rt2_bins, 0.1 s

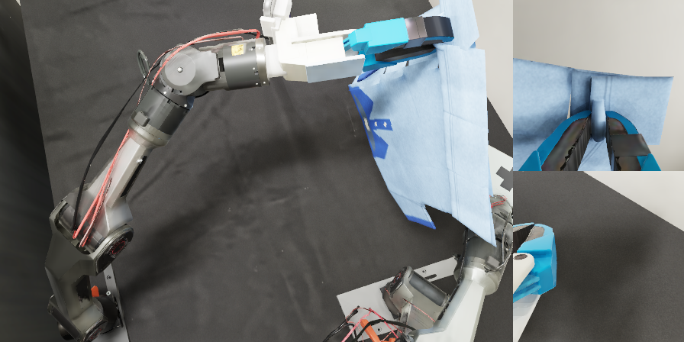R 234 -509 88, 51 -49 -70, -67 -74 4, 0. L 266 -239 552, -1 -99 15, -21 14 97, 11. Camera -23 -18 952, 33 -1 -94, -6 -100 -1

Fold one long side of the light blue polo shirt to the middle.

0 128 128 128 128 128 128 255 128 128 128 128 128 128 247
